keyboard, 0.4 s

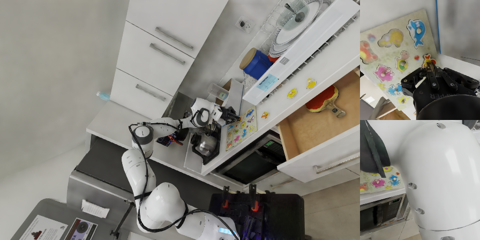R -188 544 1113, 8 99 15, 78 -16 60, 11. Camera 567, -32 16 93, 46 89 0

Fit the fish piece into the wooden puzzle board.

> s1 x11
